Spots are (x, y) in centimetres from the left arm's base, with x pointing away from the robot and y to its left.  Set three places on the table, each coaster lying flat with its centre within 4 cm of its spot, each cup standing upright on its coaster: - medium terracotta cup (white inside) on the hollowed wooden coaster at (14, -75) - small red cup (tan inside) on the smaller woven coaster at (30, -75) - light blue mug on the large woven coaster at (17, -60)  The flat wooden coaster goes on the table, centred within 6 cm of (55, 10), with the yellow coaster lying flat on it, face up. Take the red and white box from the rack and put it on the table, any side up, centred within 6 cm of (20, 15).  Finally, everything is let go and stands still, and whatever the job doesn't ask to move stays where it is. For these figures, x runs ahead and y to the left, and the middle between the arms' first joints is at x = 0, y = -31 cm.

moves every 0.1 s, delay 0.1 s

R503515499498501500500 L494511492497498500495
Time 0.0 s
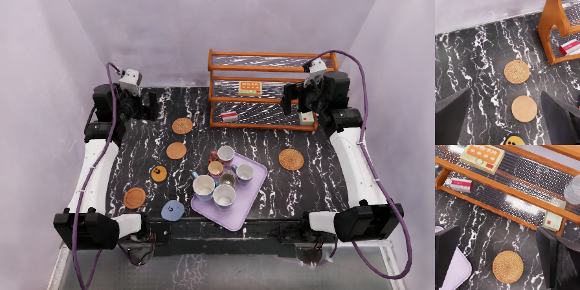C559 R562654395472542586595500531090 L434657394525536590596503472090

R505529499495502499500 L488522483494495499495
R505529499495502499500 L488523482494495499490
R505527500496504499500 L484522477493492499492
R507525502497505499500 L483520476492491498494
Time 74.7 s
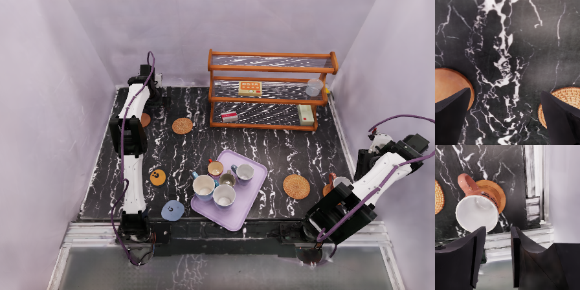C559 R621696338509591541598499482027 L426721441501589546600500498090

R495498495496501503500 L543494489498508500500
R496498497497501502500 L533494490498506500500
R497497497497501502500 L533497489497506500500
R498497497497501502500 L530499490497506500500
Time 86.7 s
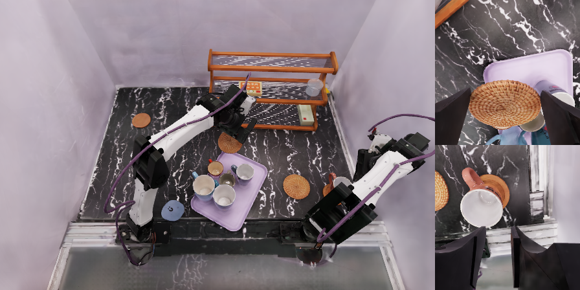C559 R619695336507592539598501481027 L515694383537586536575495435089

L542494509508505494500
L548494511509505493500
L538494510508504494500
L538498510508505494500
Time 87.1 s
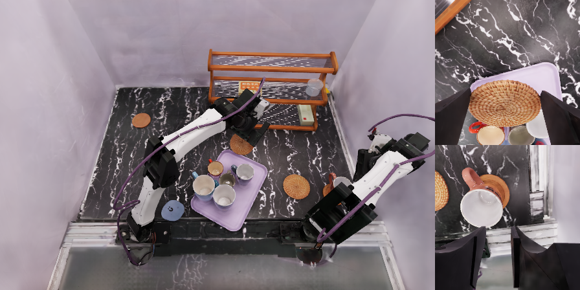C559 R619695336507592539598501481027 L527697383542583536571495430089

L539501511509506493500
L545502515510507492500
L538500515509506493500
L535503514509506494500
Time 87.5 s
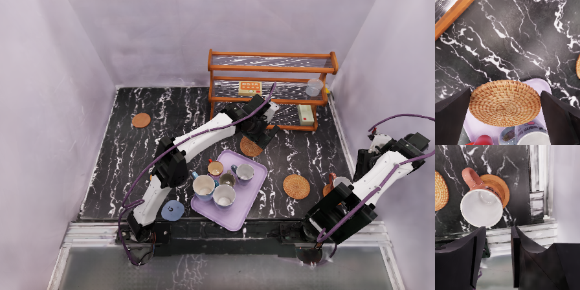C559 R619695336507592539598501481027 L538702384546580537568495426089

L529503514510507494500
L527502514510507493500
L526502514510507493500
L520503511508506495500
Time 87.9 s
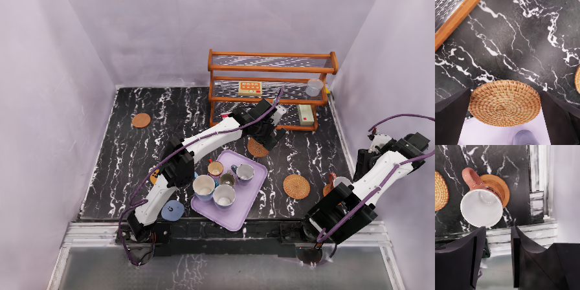C559 R619695336507592539598501481027 L544706385550578538564496424089

L514509508506505497500
L509512506505505498500
L507512505504504498500
L507509505504504498500
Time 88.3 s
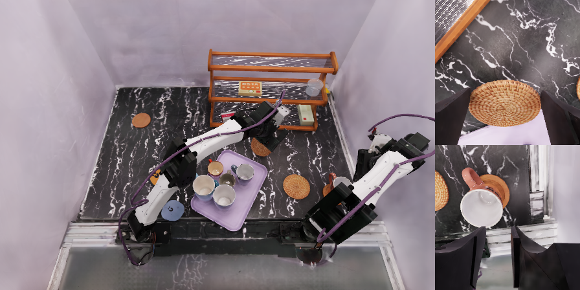C559 R619695336507592539598501481027 L548709387554574540562498421089

L508504505504504497500
L508503505504504497500
L507506504504504498500
L506504503503504498500
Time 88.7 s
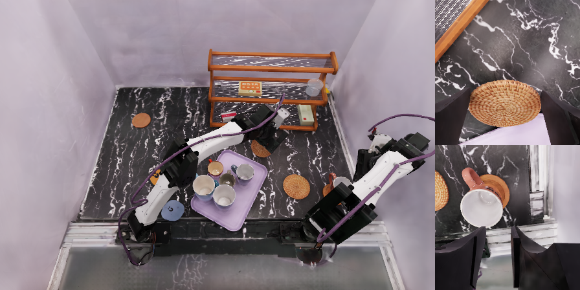C559 R619695336507592539598501481027 L549712388555573541561499421089

L506502502503504498500
L506499502502504498500
L505499502502503498500
L505498501502503498500
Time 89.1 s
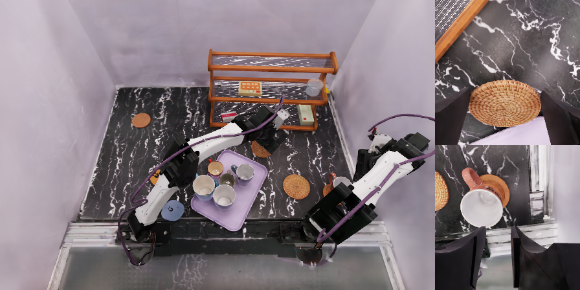C559 R619695336507592539598501481027 L549713388555572541561499420089

L504498501502503499500
L504498501502503499500
L504498501502503499500
L504498501501503499500
L504498501502503499500
L504498501502503499500
L504498501502503499500
L504498501502503499500
L504498501501503499500
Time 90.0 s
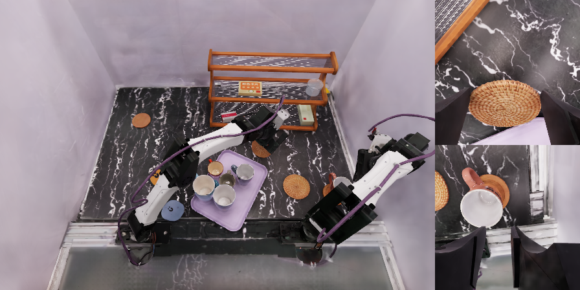C559 R619695336507592539598501481027 L549713389556572542560499420089

L503498500501503499500
L503499500
L502499500
L502499500
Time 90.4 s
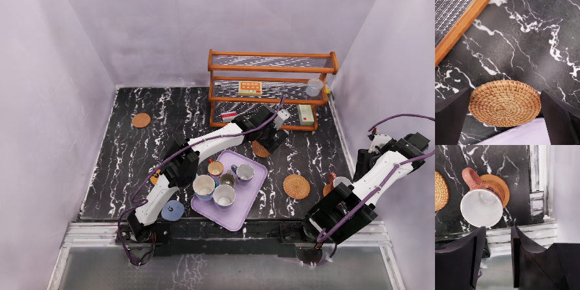C559 R619695336507592539598501481027 L550713389556571541559500419089

L502499500
hold
L502499500
hold
hold
L502499500
hold
L502499500
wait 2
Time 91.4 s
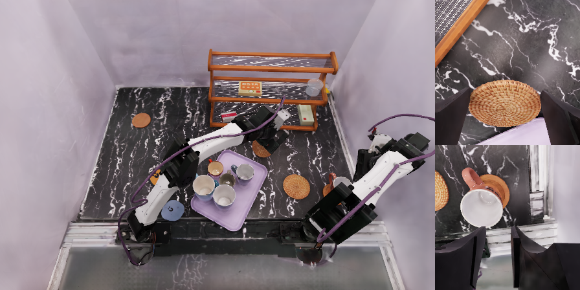C559 R619695336507592539598501481027 L550713388557571541558500419089

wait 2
L500498501
L500498501
L501498501
L501504501
L501509500
L500513501
L499518500
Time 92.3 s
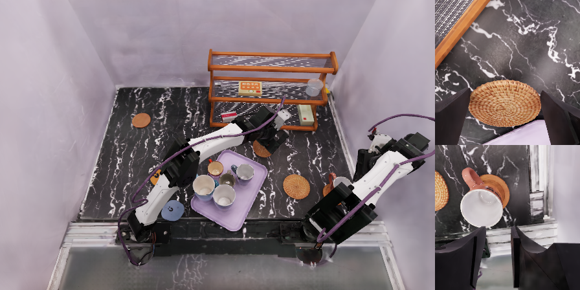C559 R619695336507592539598501481027 L551713389558570541558500418089

L498519499
L498519499
L498516499
L498514499
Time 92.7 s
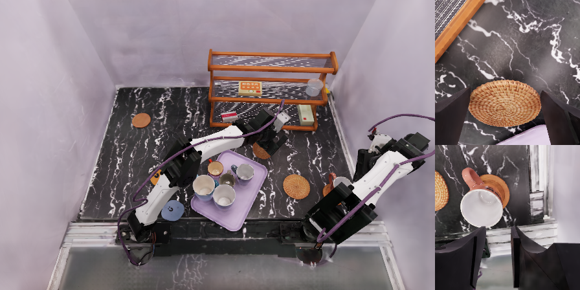C559 R619695336507592539598501481027 L551717389558571541558500418089

L499510499
L498508498
L498507499499500501514
L497507498
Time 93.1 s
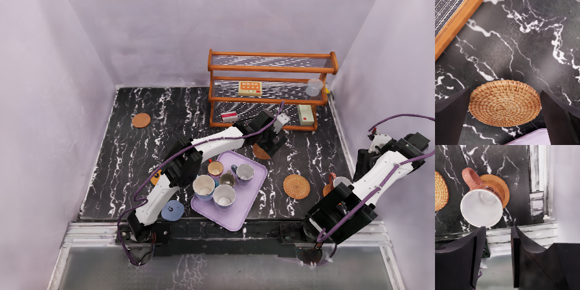C559 R619695336507592539598501481027 L551719389558570541558500418089

L497506498
L497506498
L497506498
L497506498
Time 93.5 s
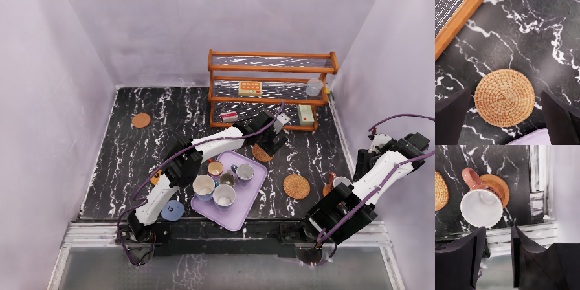C559 R619695336507592539598501481027 L551719389559570541558499418090

R488504508499497500540 L499506499
R476507516498494500540 L501506500
R477508515498495500540 L501506501
R474511514497495499524 L503495503
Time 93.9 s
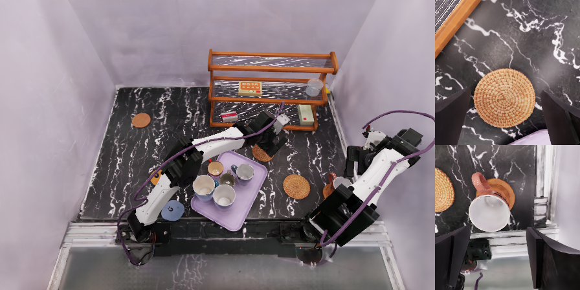C559 R616695339504592539599501485065 L551720389558570541558499418090

R474513513496495498519 L505481504
R470515517496492497508 L507470506
R466516520496491497500 L494470501499497501500
R468516520496492497500 L480477495497494503500
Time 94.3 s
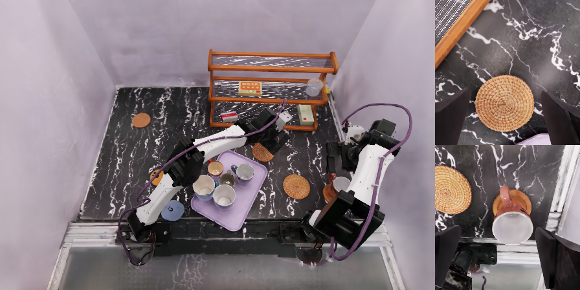C559 R604698347498593536600501501089 L554716391559569541558499418090

R469516521496493496500 L467485490494492505500
R481514514496497497500 L469482490496492504500
R482516514496497497500 L462471492497490502500
R481516515496496497500 L456463494499489500500
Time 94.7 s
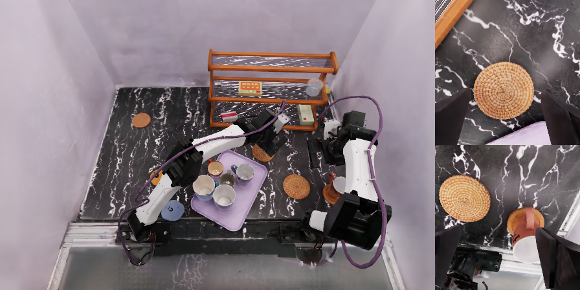C559 R593701354495594534599500515089 L549719387554575538559498419090

R474518519495493496500 L447464494498487500500
R477516516496494497500 L456466498500488499500
R480514517497495497500 L457469499500487499500
R480511520499495496500 L456475497500487499500
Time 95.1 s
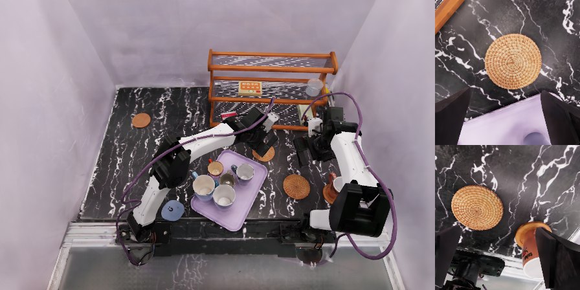C559 R584705359492596528597501526089 L537714384550577539564497423090

R474512524499492496500 L449480493498487501500
R478508522500494496500 L457479496499488500500
R480506525501494496500 L457476498500488499500
R479505527501494496500 L454479495500488500500
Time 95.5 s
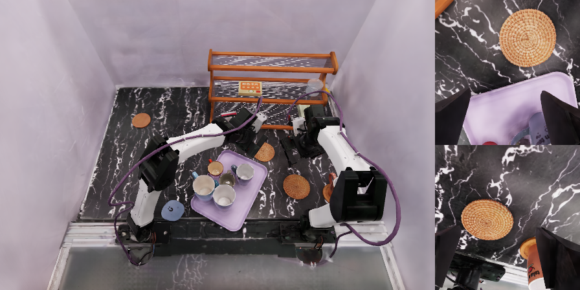C559 R575710363490597523593501536089 L526712382546579540570496429090

R474508530500492496500 L446483491498487501500
R478507524500493497500 L456482495499488500500
R478508522500493497500 L455482495499488500500
R478507523500493497500 L453486492499488501500
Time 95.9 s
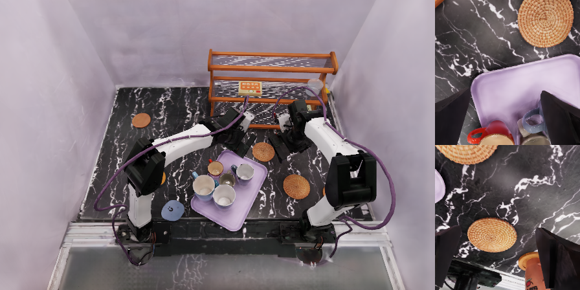C559 R567713370489597520589500545089 L516710380542581541574495433090

R471508528500490497500 L445491488497487503500
R477508523500492497500 L454490491498488502500
R478509522500492497500 L453488491498488502500
R478509522500491497500 L451491489498488503500
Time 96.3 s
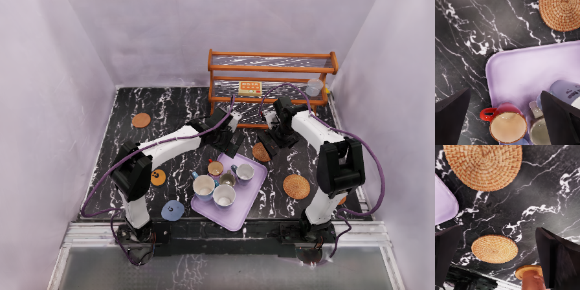C559 R557716377488598516584501555089 L503708378538582543580494440090

R472510527499488497500 L443495485496487504500
R477509520499489497500 L452494488497489503500
R480510517498489496500 L452495488497489503500
R482509515498489496500 L451497486497489503500
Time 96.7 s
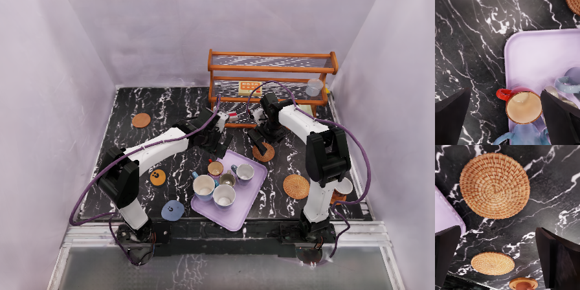C559 R548720384487598514578501563089 L492707376534583544584494447090

R478510519498487496500 L444500483495488504500
R482510513497488496500 L453498485496489504500
R487511507496490496500 L454498485496490504500
R492510504496492496500 L453501483496490504500
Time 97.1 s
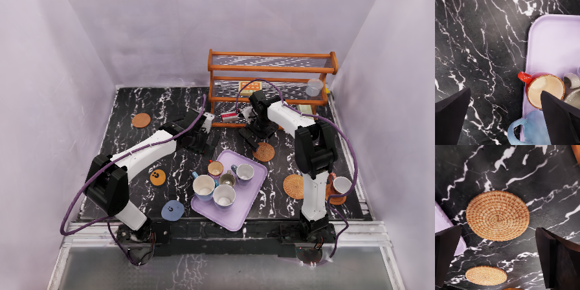C559 R541723391487598513571500570089 L480707374529585545588494454090

R491510506497492497500 L445505480494489505500
R493508504497493497500 L453503482495491504500
R497506500498495498500 L455503482495492504500
R501502497498497498500 L455506480495493504500
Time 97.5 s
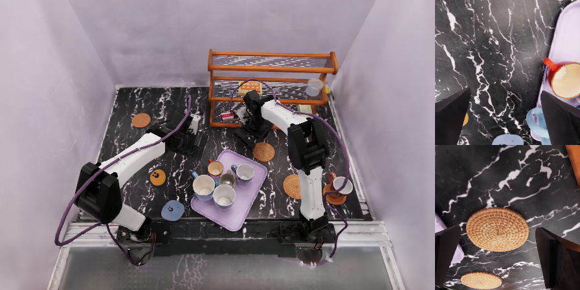C559 R537726394488599510566501575089 L467708372522587545593495463090

R503499496498498498500 L449509477494492504500
R503499496498498498500 L458507479494493503500
R503499497 L460508480495494503500
R503499497 L460511479494494503500
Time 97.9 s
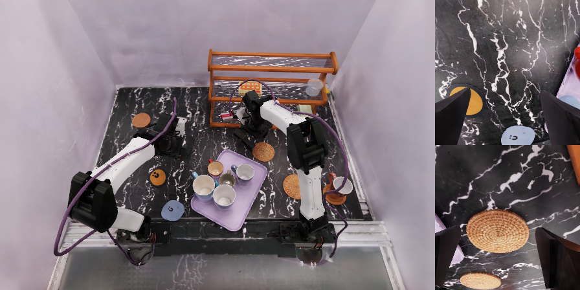C559 R536726394488599510566501575089 L455709369517588544596496471090

R503500497 L452516477493493504500
R503500497 L461511479494494503500
R503500497 L466513480495495503500
R503500497 L471516480495495502500
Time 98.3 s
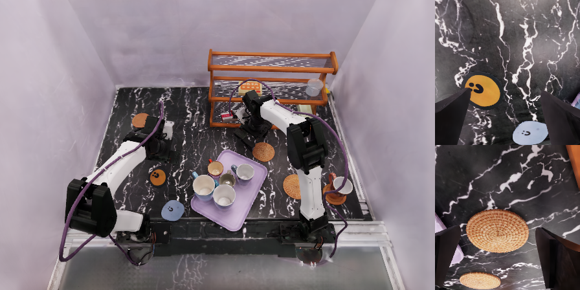C559 R536726394488599510565501576089 L443713367511590542598497479090

R503500497 L471519480494494502500
R503500497 L473517484495494502500
R503501497 L482510489497497501500
R503501498 L488511491498498501500
